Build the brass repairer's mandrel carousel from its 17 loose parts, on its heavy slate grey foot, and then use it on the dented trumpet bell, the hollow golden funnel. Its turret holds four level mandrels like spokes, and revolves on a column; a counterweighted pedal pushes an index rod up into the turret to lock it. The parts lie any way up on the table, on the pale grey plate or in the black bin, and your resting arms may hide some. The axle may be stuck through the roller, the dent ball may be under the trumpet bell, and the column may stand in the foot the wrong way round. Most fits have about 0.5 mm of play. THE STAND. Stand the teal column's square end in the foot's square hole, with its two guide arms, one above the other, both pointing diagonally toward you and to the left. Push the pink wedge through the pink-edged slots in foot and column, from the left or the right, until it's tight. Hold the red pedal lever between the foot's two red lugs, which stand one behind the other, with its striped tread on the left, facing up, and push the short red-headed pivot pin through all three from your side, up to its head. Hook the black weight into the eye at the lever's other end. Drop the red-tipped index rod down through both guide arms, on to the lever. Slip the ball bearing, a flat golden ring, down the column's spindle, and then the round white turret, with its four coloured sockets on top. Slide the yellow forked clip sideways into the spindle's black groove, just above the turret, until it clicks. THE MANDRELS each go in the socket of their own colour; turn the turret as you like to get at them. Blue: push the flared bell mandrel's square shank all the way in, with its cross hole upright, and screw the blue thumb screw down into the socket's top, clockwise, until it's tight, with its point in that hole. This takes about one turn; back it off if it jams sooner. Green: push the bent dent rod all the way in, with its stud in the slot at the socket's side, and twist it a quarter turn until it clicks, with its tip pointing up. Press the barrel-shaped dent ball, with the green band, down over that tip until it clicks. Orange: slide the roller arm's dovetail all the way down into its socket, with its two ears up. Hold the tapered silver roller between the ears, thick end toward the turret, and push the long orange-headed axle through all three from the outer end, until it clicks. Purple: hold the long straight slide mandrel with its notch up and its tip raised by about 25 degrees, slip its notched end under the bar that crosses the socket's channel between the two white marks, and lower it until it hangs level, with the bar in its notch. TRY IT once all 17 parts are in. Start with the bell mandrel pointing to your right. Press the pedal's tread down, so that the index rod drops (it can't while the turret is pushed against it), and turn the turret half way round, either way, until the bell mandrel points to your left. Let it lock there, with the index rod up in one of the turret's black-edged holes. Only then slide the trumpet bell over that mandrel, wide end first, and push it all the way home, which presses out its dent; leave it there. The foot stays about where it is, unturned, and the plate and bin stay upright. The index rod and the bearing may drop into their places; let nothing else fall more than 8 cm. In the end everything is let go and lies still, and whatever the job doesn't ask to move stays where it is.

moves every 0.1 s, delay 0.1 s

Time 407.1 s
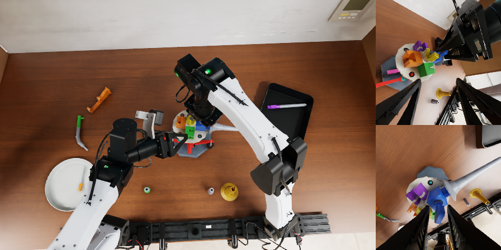C569 R515681319503600501581498442034 L499675304579541546559427465064

R500499499501420499500
R500499499501420499500
R500499499501420499500
R500499498501420499500
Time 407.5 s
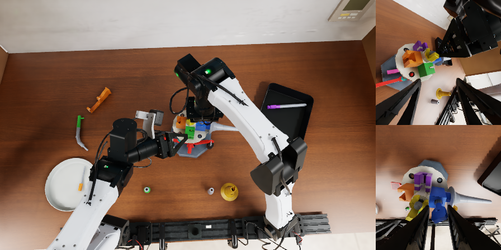C569 R516681320502600503599498513034 L499675304579541546559427465064

R499499498501420499500
R499499498501420499500
R499499498501420499500
R499499498500420500500
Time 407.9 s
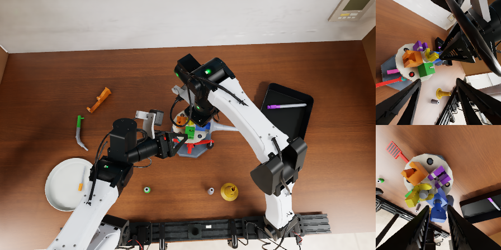C569 R516681321501600504563497578034 L499675304579541546559427465064

R499499498500424500500
R499499498500428500500
R498499497500438500500
R498499497500446500500
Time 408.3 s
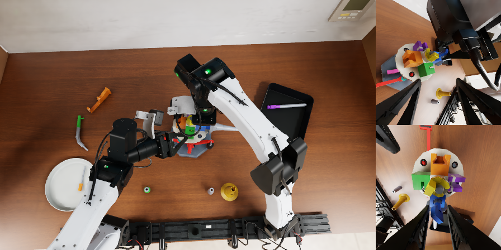C569 R516681322499600503497497600034 L499675304579541546559427465064

R498499497499458501500
R499499497499467501500
R498499497499478501500
R498499497499486502500
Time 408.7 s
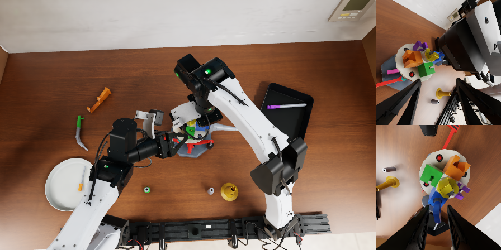C569 R516681323499600503459497591034 L499675304579541546559427465064

R498499497499492502500
R498499497498495502500
R498499497499497502500
R497499497499497502500
